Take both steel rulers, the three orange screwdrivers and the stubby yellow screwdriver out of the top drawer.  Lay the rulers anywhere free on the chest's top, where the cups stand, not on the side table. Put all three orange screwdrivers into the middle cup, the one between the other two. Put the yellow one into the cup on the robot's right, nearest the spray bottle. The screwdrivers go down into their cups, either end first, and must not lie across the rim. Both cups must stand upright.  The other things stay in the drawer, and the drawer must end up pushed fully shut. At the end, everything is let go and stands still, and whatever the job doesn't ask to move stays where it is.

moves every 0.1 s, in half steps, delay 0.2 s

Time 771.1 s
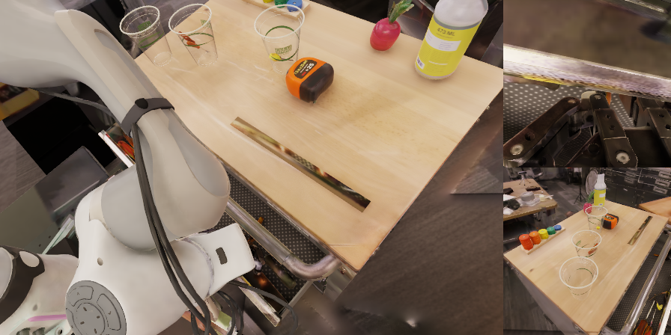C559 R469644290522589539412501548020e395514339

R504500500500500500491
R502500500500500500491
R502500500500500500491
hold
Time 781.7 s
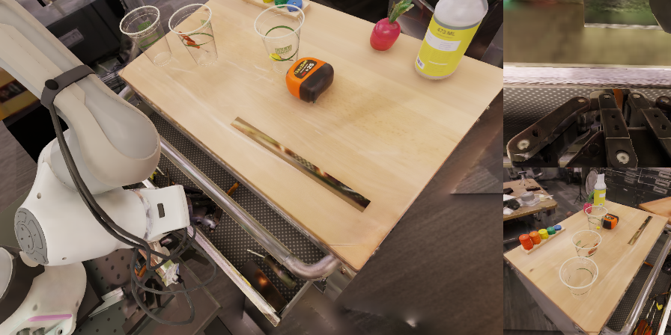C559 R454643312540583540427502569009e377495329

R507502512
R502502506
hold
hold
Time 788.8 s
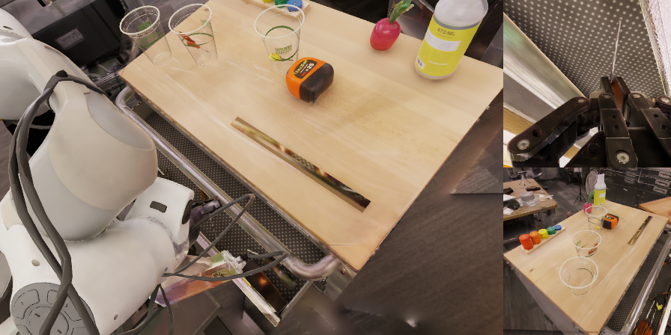C559 R449629305504582557406522475009e364546347

R500434466469522510491
R507428490468526508491
R505438512473536510491e383450463
R503450522475546512491e379442454
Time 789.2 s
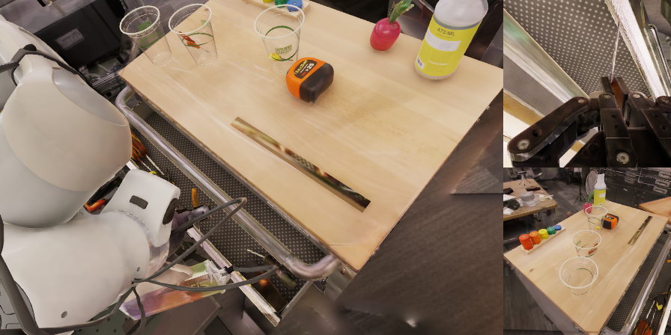C559 R448621299505587548403517480009e358545345

R504460530481552513491
R502466536485556513491
R504470534487560515491e416434447
R508470532487560515491e429434448
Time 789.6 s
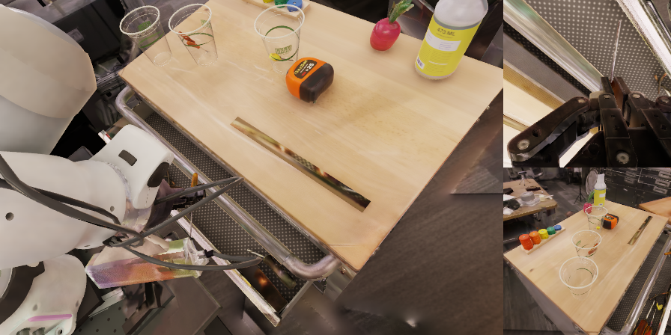C559 R449612304510592538401511498009e343540340

R510468535487560515491
R513470541489560515491
R515472545487560513491e459452461
R517476545485560513491e468458466
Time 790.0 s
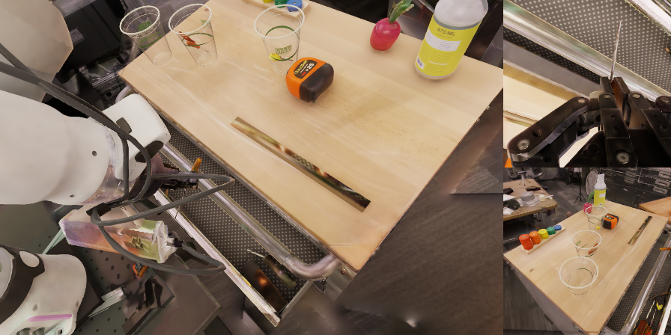C559 R449608309513594532403505526009e331535333

R515480545487560509491
R513482545490560505491
R511486539492560499491e455478453
R510490535494560494491e451484447
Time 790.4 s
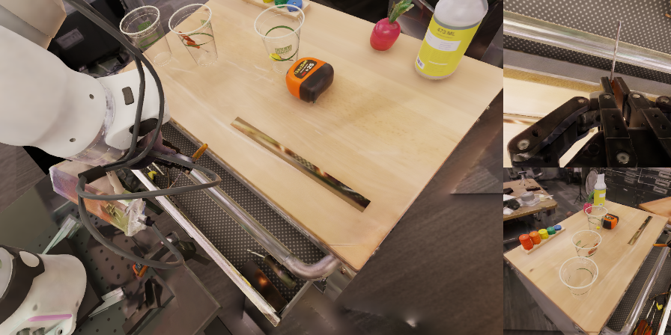C559 R450604316515596524414500552009e325532327

R506496536493560492491
R504502536495560492491
R504506536495560490491e457496449
R508506538495562488491e463496454
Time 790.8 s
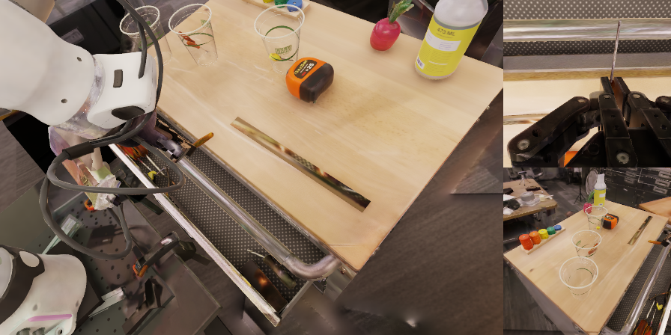C559 R451603322522596520433500574009e318532320

R509506542495562488491
R507506544495560488491
R507506544495560488491
R509506542495560486491e489496483
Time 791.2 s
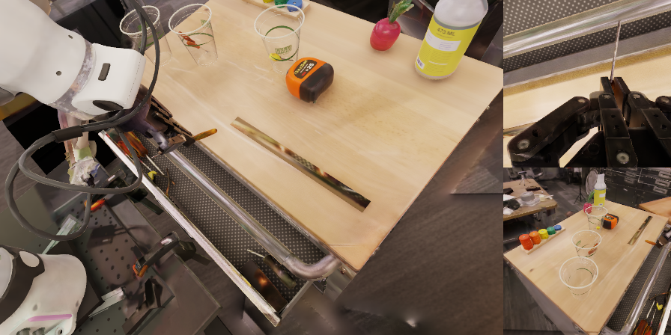C559 R450603327529595513457501590009e311533313

R511504541495560484491e493496488
R509504542495560484491
R507506546495560486491
R507506548497558486491
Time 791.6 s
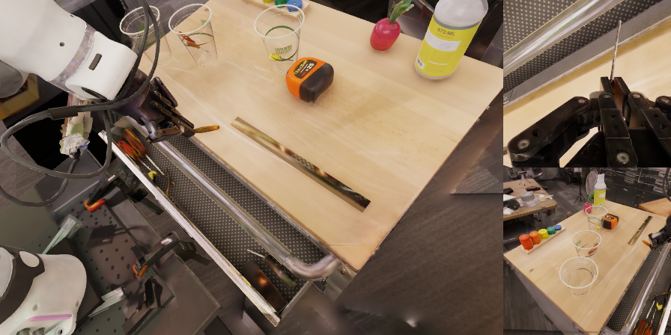C559 R450604332535594504485501599009e309534310

R509504546497558484491e511500515
R513504543495558484491e513500521
R515506539495554484491
R517510539495546484491
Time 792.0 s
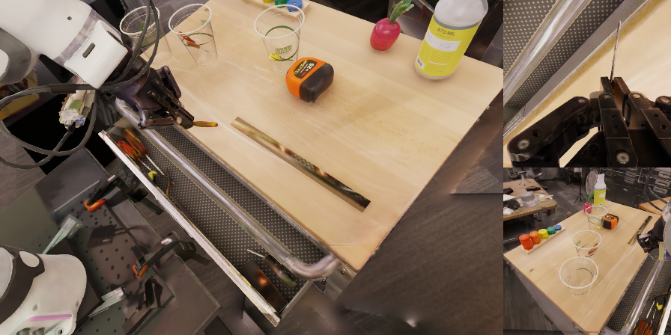C559 R448606338538592492518501598009e309535310

R520512533495538486491
R524512525493532486491e524494533
R523514519491528487491e524494533
R523514519491524487491
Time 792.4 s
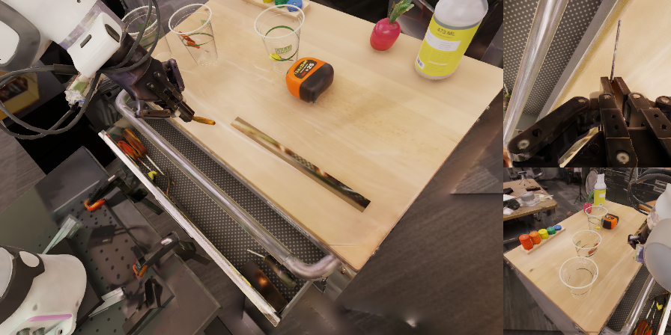C559 R447607342538591486535500594009e309535311

R518516523491522489491
R518514523493518490491
R517510519493512492491e520486523
R517506515495508492491e517484519
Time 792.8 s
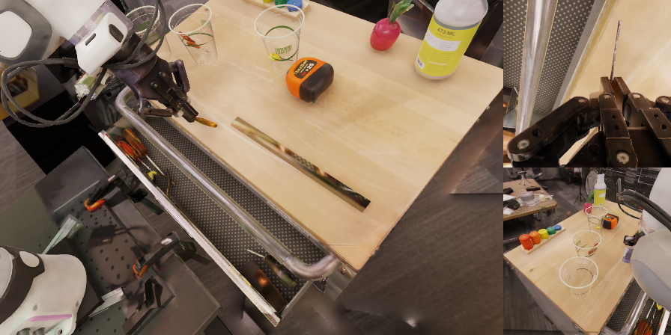C559 R448609343539589479546500589009e311536313

R515502511496504494491
R513502513496502494491
R511502513
R511502513
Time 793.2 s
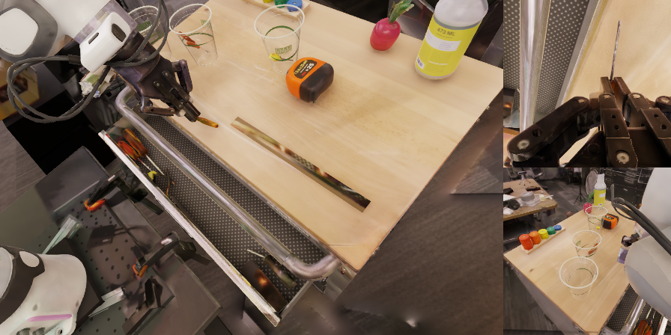C559 R449610343540589477549501587009e312536314

R509504513
R507504510
R504502504
hold
